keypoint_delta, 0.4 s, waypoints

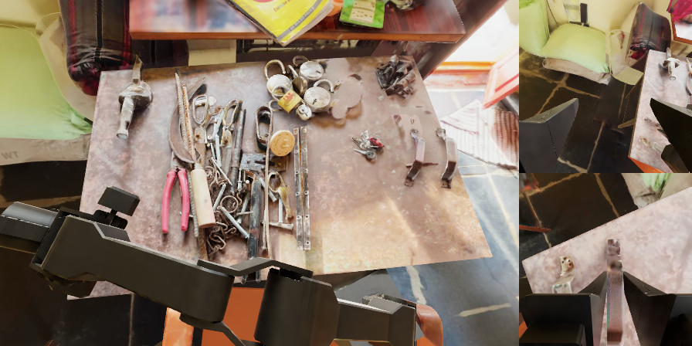R -311 532 52, -43 89 15, 33 1 94, 15. L -477 288 -26, -32 64 70, 91 0 42, 86. Camera 564, 1 94 34, 100 -1 0

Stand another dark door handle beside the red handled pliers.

R499499500493500480507500520 L500500500500500500500500500
